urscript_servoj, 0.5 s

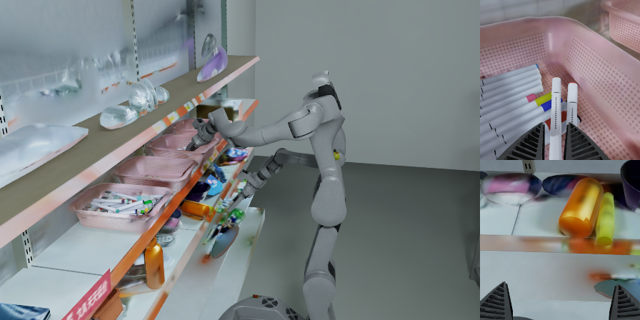R joints -103 0 0 -130 0 -56 0, 284 -226 -230, 65 0 -76, 0 -100 0, 119. L joints 3 -8 69 -61 -82 44 38, 535 -290 48, 62 -43 -66, -58 -82 0, 25. Base. Camera -172 1832 803, 18 -92 -34, -98 -20 0
servoj([-1.8040, 0.0043, -0.0039, -2.2608, -0.0066, -0.9713, 0.0033]) # right
rq_move(2) # right
servoj([0.0589, -0.1429, 1.2043, -1.0631, -1.4296, 0.7598, 0.6700]) # left
rq_move(203) # left
set_base([0.000, 0.000, 0.0000])

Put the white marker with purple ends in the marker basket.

servoj([0.0737, -0.0602, 1.1382, -1.2730, -1.5023, 0.8221, 0.8038]) # left
rq_move(202) # left
